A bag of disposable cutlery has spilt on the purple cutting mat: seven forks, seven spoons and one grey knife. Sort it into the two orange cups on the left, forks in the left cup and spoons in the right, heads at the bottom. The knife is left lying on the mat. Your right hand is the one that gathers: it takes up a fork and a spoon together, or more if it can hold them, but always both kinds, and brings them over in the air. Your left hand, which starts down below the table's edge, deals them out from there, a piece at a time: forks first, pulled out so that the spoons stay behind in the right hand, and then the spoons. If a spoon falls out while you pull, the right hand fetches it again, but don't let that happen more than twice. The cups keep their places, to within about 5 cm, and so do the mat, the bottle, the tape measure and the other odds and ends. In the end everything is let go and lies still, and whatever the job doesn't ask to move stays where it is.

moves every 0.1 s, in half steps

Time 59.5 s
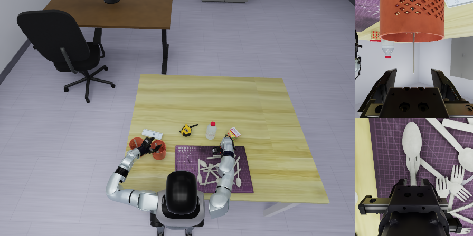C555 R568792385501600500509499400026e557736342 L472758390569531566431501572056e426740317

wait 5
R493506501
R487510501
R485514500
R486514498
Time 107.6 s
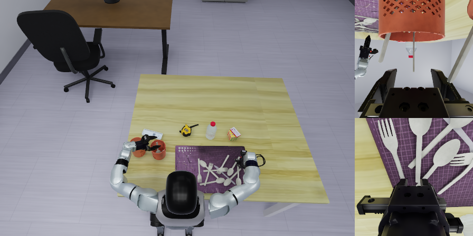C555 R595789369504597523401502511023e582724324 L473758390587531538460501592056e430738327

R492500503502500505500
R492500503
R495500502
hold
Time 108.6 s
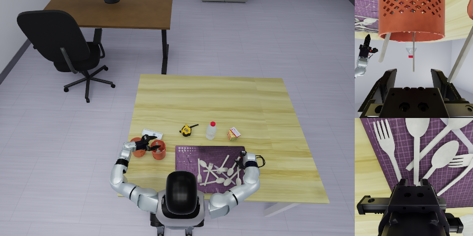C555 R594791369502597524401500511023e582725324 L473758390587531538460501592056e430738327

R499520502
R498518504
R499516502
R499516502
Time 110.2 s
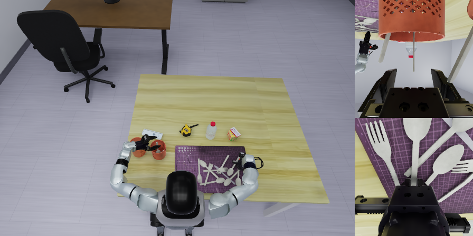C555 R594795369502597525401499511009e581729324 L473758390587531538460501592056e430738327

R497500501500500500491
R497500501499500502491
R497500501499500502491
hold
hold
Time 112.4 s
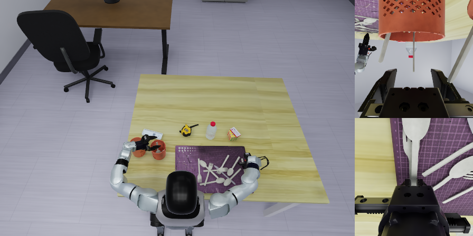C555 R602793368497597524400498494009e581729325 L473758390587531538460501592056e430738327

R509502495
R509502493
R509502493
R507502494
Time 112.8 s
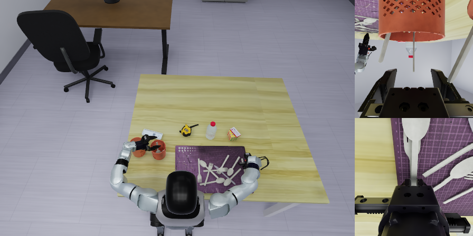C555 R602793367497597524400498494009e581729325 L473758390587531538460501592056e430738327

R506500496
R503500497
R503500497
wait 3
R501500498500500500519
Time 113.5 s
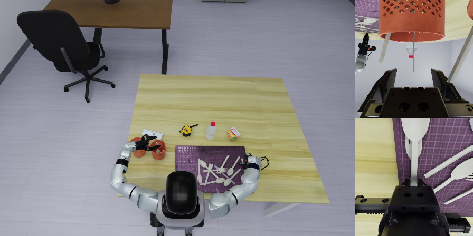C555 R603793367498597524400499495010e581729325 L473758390587531538460501592056e430738327

R500500500500500500519
R497500501500500500514
hold
hold
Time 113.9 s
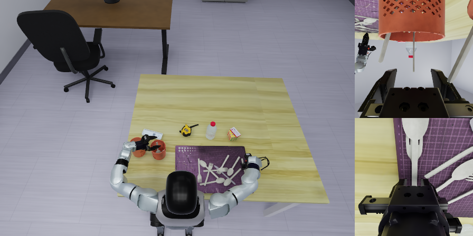C555 R603793367498597524400499495026e581729325 L473758390587531538460501592056e430738327

hold
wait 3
R499504497
R499506491
R499508487
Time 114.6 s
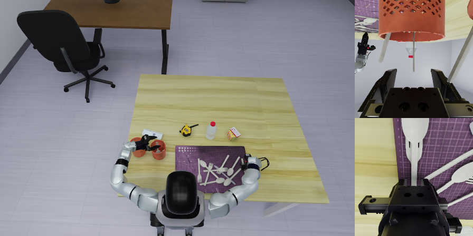C555 R603794365499597523400500495026e582729324 L473758390587531538460501592056e430738327

R499506487
R498508488
R499504493
hold
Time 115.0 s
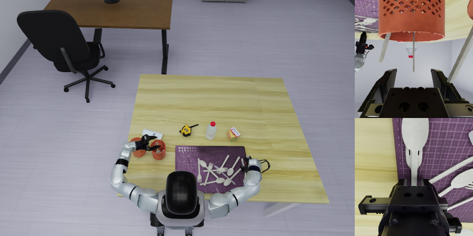C555 R603795363498597523400500494026e583729322 L473758390587531538460501592056e430738327

hold
hold
hold
hold
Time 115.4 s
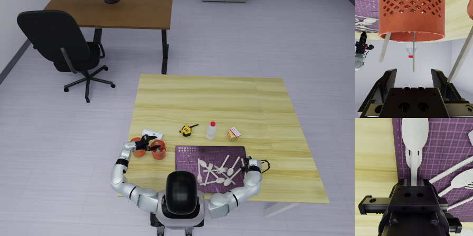C555 R603795363498597523400499495026e583729322 L473758390587531538460501592056e430738327

hold
hold
R500500500502500501473
R500500500502500501473
R499500502500500500486
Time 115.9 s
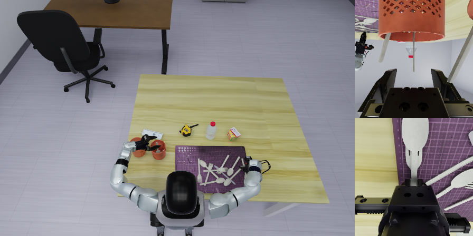C555 R603795363498597524400499495008e583729321 L473758390587531538460501592056e430738327

R499500502500500500492
R500500500500500500492
R500502500500500500492
R499500502
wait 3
R500466500
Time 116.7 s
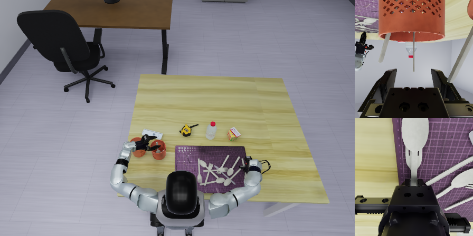C555 R603795363498597524400499495008e583729321 L473758390587531538460501592056e430738327

R500432500
R494446498
R498480490
R500500489
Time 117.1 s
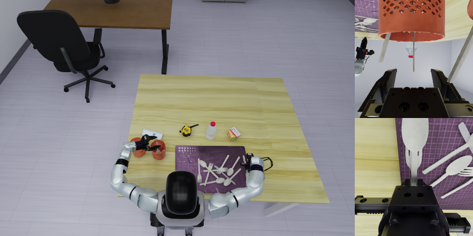C555 R603787364498597525400499496008e584724320 L473758390587531538460501592056e430738327

R502500494
R502500494
R503500497
hold
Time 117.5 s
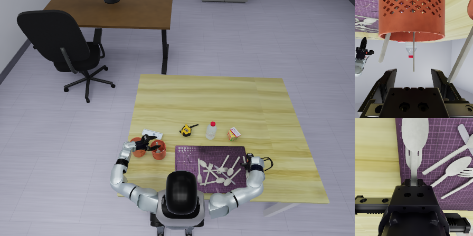C555 R603787364498597525400499495008e584724320 L473758390587531538460501592056e430738327

hold
hold
hold
R490484524508490497492
R479470550516482494492
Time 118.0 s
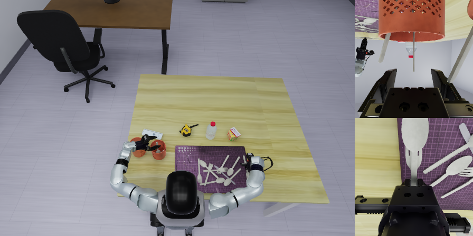C555 R603786364498597525400500495008e584723320 L473758390587531538460501592056e430738327

R473468558517478492492
R467466558518476493492
R455462559521472496492
R456466553520474498492
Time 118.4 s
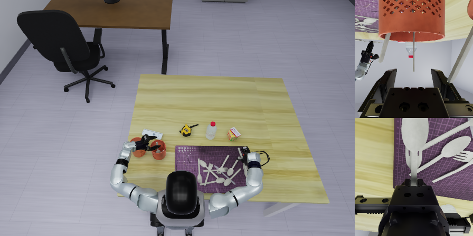C555 R596780375497593536402505479008e583721321 L473758390587531538460501592056e430738327

R454462552520476498492
R450458555522476499492
R447458553522476500492
R432450558527474503492
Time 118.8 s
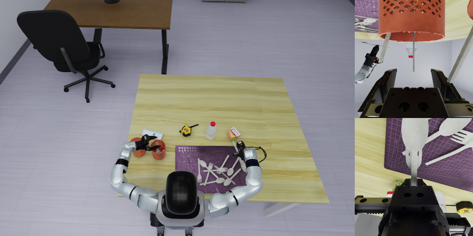C555 R589773383493589546406509467008e583719322 L473758390587531538460501592056e430738327

R418438565531470504492
R402426567534468506492
R398420565535468509492
R402432552532472511492
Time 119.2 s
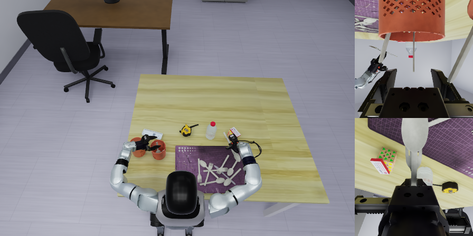C555 R575763393482579558413514454008e581718324 L473758390587531538460501592056e430738327

R409442544531474513492
R417452536527478514492
R412466534529478514492
R409480531528478516492
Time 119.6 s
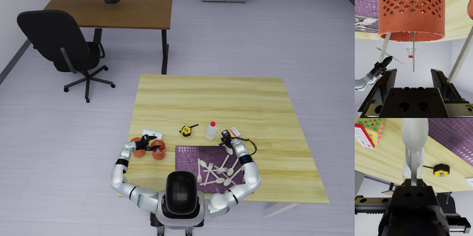C555 R563757399470569566418517445008e580718325 L473758390587531538460501592056e430738327

R415486525526480515492
R414484522527482518492
R409484520530482521492
R418482515526484520492
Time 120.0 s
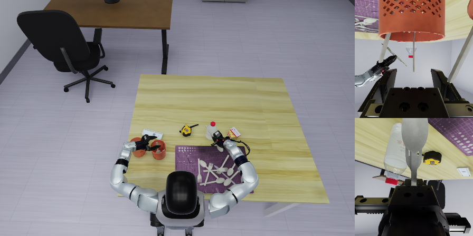C555 R549759402458557571422518440008e579723327 L473758390587531538460501592056e430738327

R417476512527484523492
R411474510528482525492
R421476506525484524492
R422470504527486524492
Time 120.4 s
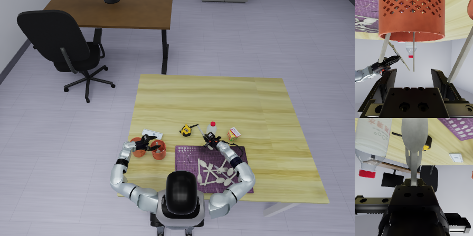C555 R537758403446542573426517435008e578728329 L473758390587531538460501592056e430738327

R418468500529486528492
R432470497523488523492
R435462494526488526492
R426460490528488531492
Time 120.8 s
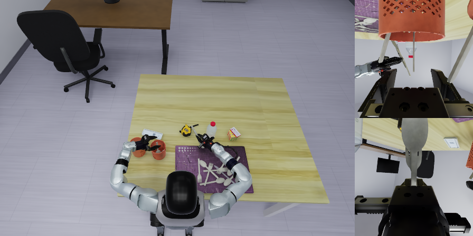C555 R525757402437526573428516432008e576733330 L473758390587531538460501592056e430738327

R415458481528486540492
R424452480528488540492
R452456486522492529492
R461458485519492528492
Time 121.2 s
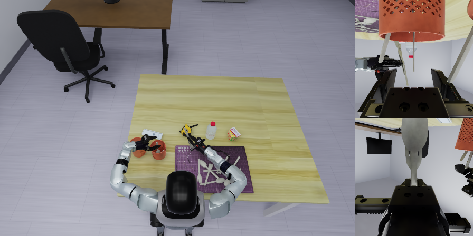C555 R514753399429504570431511429008e572740332 L473758390587531538460501592056e430738327

R468462484517494527492
R464466482514494528492
R476468490512496523492
R482470490511498520492
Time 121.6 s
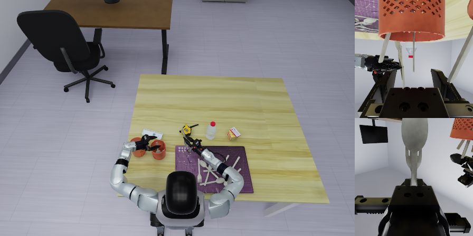C555 R509751396427492568432508427008e570744332 L473758390587531538460501592056e430738327

R485472489509498519492
R484472487509496519492
R485472489507496518492
R485474489507498518492
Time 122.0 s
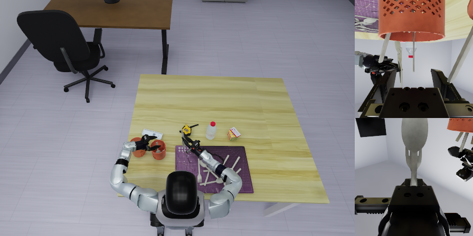C555 R507749395427484566432505427008e568747332 L473758390587531538460501592056e430738327

R485476489507498518492
R489476491506498516492
R495478496505498513492e496498505
R497482497503498508492
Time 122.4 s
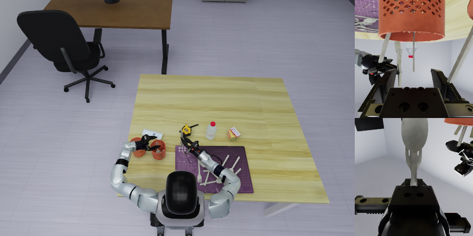C555 R505748393427478565433504426008e567748332 L473758390587531538460501592056e430738327

R497486497501498507492
R499488497499500506492
R498484499501500507492
R498486499
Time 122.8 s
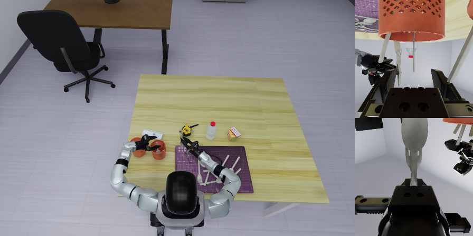C555 R505747393427477565433503426008e567748332 L473758390587531538460501592056e430738327

R500490500
R498492499
R496496498
R496498498
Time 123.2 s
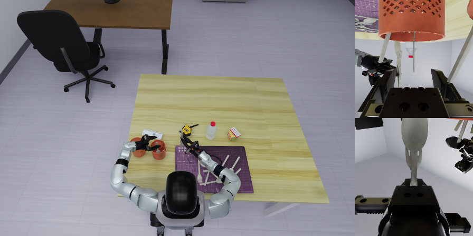C555 R505746393428476565433502426008e567748332 L473758390587531538460501592056e430738327

hold
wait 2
L505494504501498498500e500500500
L516478513502494494500e502498505
L535456526501490487500e506496511
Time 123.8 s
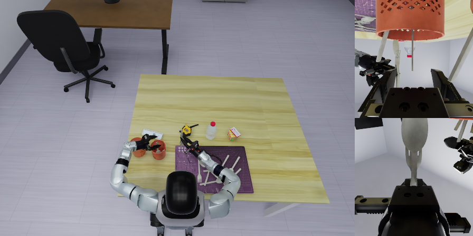C555 R505746393427476564433502426008e567748332 L474756391587529540458501591056e430737327

L554432532501486483500e511492520
L565420530499484482500e514488523
L574416521496484485500e515486526
L577418509493488491500e517484527
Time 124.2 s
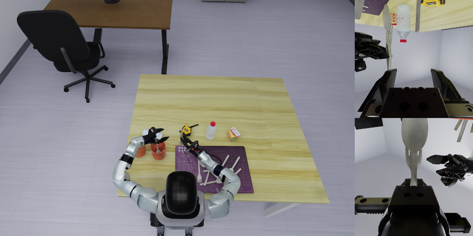C555 R505746393427476564433502426008e567748332 L486743397585522548449505586056e432735331

L577426494494490499500e519482528
L570440480495492507500e518480525
L561454469497496512500e517482522
L549466467500498515500e514482519
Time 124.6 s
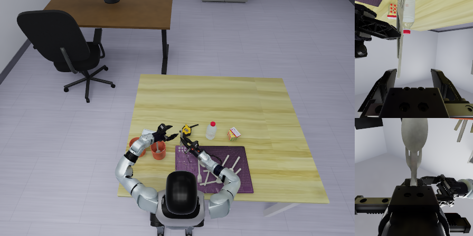C555 R505746393427476564433502426008e567748332 L497733394581527552445505584056e435732336

L534476471503498514500e512486514
L520486478502498512500e507490509
L511494489e505496504
L506496496
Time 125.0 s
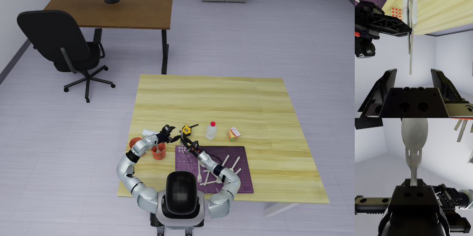C555 R505746393427476564433502426008e567748332 L501731391579531553444501583056e436731337

L503496499
L503494499
L503494499
L503496499
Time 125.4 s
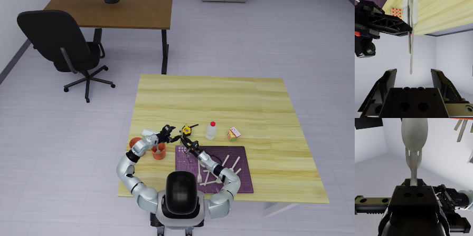C555 R505746393427476564433502426008e567748332 L501730391579531553444500583056e437731338

hold
hold
L513504510e509504508
L537518525e529512523
L544528534e538514529
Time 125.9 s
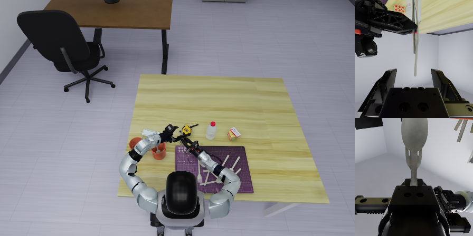C555 R505746393427476564433502426008e567748332 L506731392581530551447501585056e439731340

L522524529e523508516
L501512518
L496504509
L496502505
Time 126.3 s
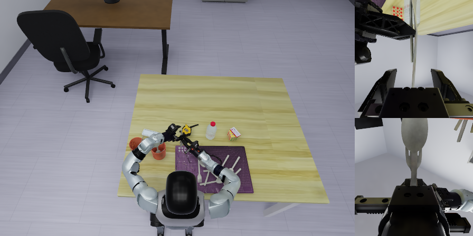C555 R505746393427476564433502426008e567748332 L508733394580531552445501584056e442732341

L496502505
L497500503
hold
hold
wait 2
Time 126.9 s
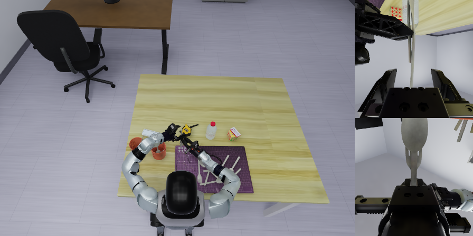C555 R505746393427476564433502426008e567748332 L507734395579531552445501583056e442732341

L500500500501500498460
L500500500501500498460
L500500500500502500460
L501502498500502500477
